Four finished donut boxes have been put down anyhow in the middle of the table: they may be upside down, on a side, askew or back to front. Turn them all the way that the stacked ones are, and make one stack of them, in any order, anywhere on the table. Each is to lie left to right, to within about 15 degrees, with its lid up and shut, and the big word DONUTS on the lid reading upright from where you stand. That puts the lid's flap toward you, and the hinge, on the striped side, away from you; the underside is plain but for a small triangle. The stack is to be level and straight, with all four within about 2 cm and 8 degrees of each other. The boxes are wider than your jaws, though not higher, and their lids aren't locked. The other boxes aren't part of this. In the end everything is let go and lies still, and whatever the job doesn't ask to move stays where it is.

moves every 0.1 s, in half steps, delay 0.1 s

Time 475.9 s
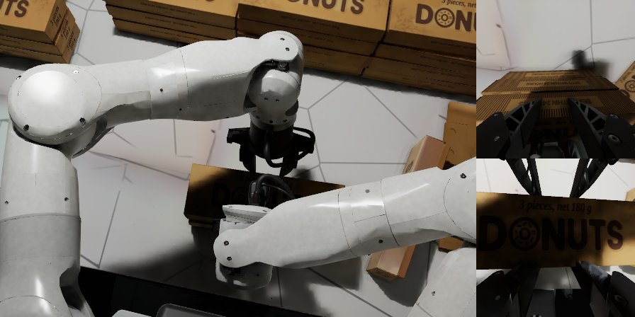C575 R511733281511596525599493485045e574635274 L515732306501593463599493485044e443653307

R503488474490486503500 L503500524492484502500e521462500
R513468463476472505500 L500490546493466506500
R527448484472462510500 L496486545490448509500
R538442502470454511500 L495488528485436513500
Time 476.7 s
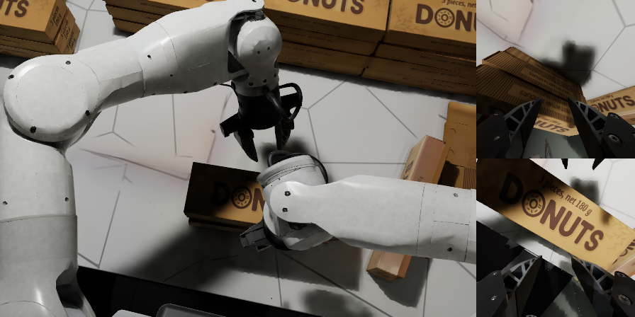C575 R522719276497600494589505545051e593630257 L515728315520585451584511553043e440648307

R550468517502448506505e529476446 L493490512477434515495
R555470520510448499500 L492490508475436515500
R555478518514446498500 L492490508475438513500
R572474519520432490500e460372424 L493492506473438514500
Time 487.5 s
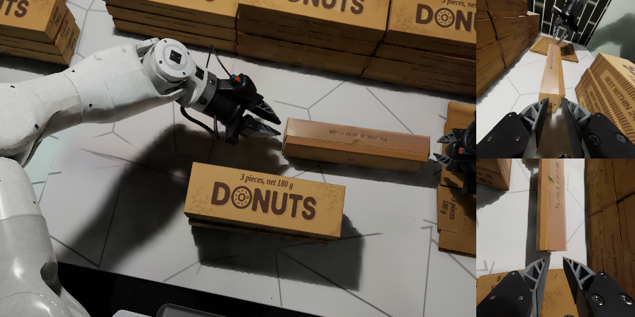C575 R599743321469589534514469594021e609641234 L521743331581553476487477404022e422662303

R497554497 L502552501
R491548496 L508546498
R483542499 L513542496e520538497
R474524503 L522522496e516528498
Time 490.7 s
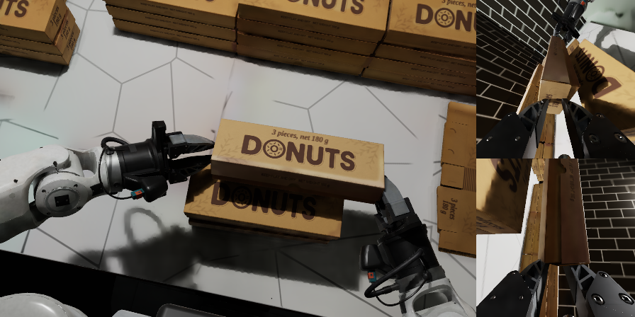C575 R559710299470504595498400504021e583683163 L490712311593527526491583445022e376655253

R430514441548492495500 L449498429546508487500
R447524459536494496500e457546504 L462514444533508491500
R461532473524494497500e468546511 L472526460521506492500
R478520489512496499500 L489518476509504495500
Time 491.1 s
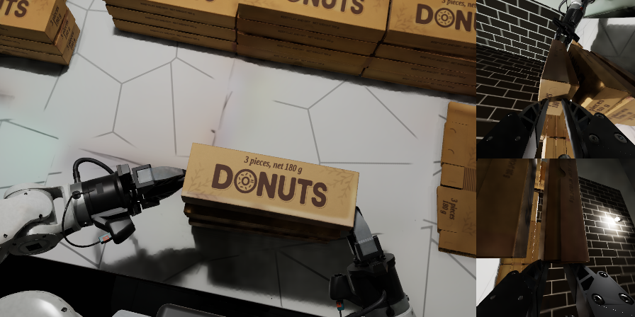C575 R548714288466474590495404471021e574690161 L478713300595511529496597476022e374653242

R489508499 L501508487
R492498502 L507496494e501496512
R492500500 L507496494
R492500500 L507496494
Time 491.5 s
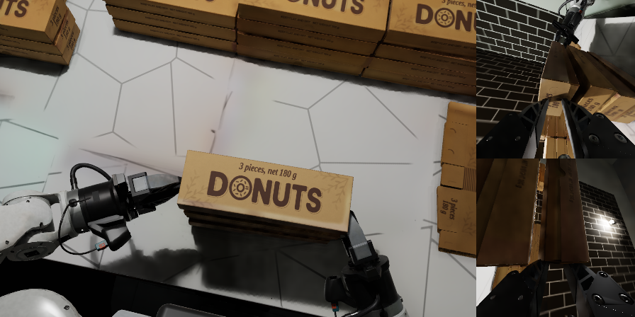C575 R548715288466473590495405470021e573693162 L478715299595511528496597477022e374653243

R491500498 L507496494
R491500498 L507494496
R492500500 L507494496
R492512500 L505504496
R492522502 L505514496
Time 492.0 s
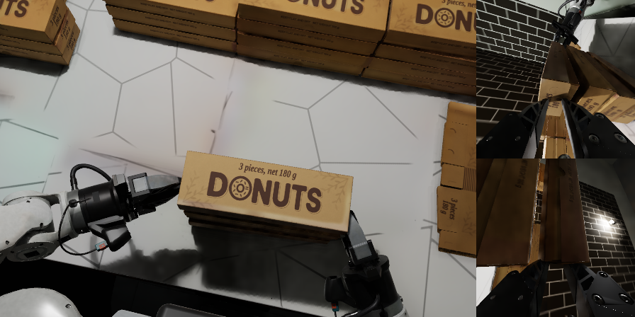C575 R548715288466473590495405470021e573693162 L478715299595511528496597477022e374653244

R492526502 L505520495
R492522502 L504518493
R494514502 L505512495
R496510501 L503508495
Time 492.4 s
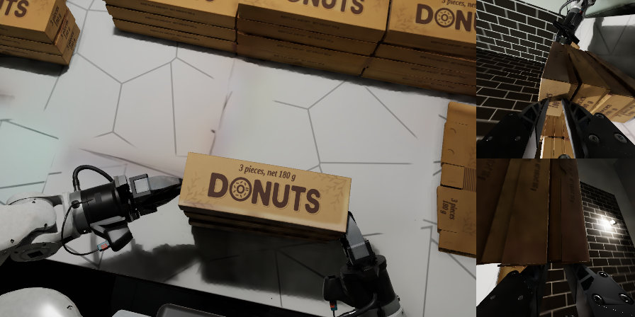C575 R548719288466473590495405469021e572695164 L478719299595511528496597477022e375654247

R505506496 L493504498
R515502496 L484506500
R532492495 L471496506
R542486495 L458488507
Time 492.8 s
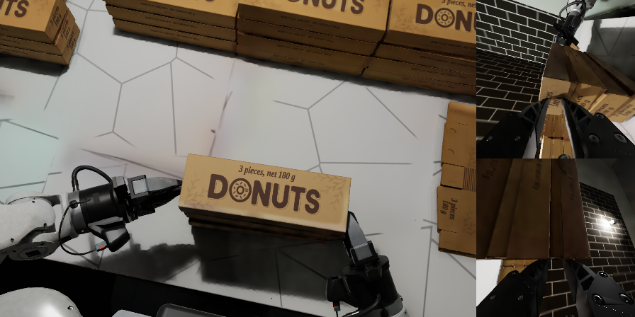C575 R551719288465473590496405469021e574694164 L475719299596510526496597476022e374654246

R538480494500498500516 L460476511502498499515
R529476494500498500516 L466472512502498499515
R529470494499500498524 L467466509502500499524
R531466493499500498516 L465462508502500499516
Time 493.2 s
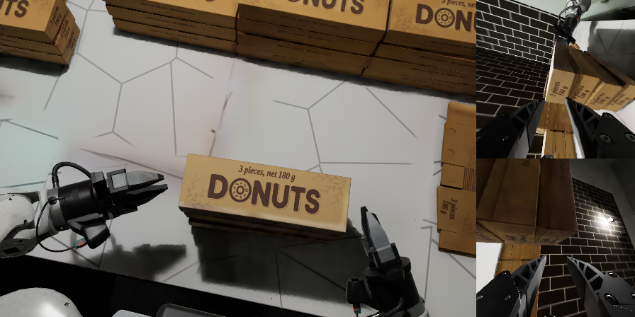C575 R559714287465472590496405469042e577690162 L467714300596510527497597476041e374651239

R533464493498498501521 L463458510502500499522
R533466493498498501514 L463458508500500500514e502474468
R528472494499500498515 L469464509500500500515e502476479
R521478494499500498508 L474474505500500500508
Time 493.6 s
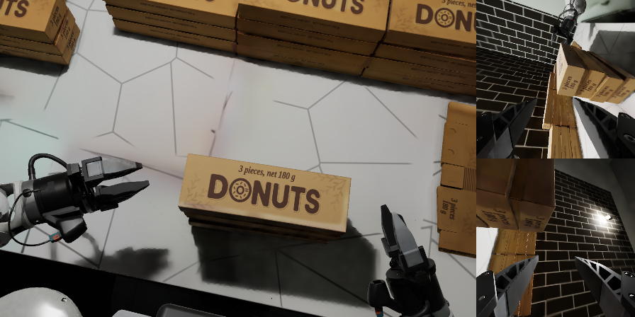C575 R566707285465472590495405469066e579685161 L460707301596510526496597476065e374647232

R512488497 L487486504500498500505
L493494504
hold
hold
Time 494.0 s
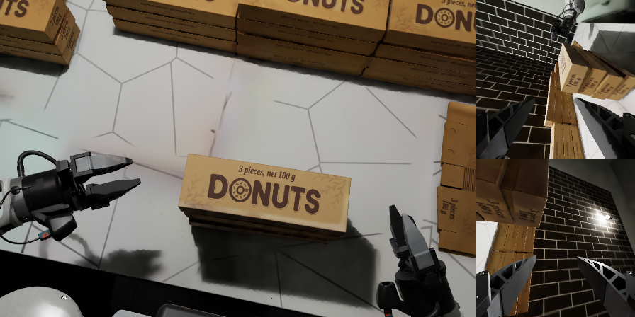C575 R567705285465473590495405469069e580683160 L458705302596510527496597476069e374646230

hold
hold
hold
hold
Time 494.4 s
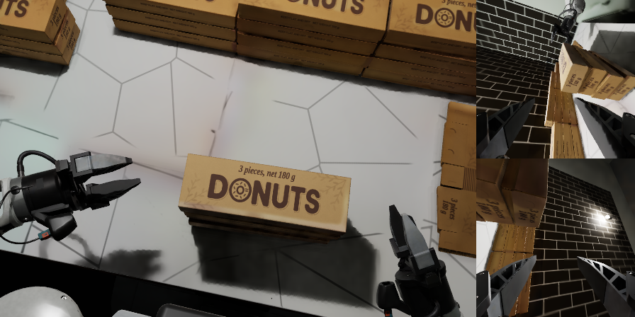C575 R567705285465473590495405469069e580683160 L458705302596510527496597476069e374646230

hold
hold
hold
hold
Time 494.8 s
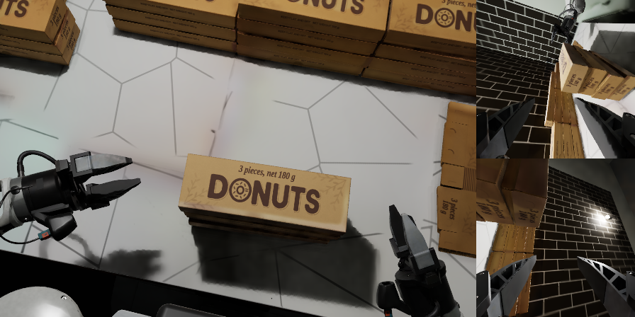C575 R567705285465473590495405469069e580683160 L458705302596510527496597476069e374646230

hold
hold
hold
hold
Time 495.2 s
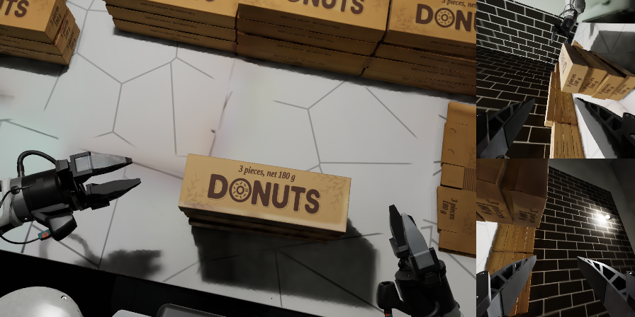C575 R567705285465473590495405469069e580683160 L458705302596510527496597476069e374646230

done
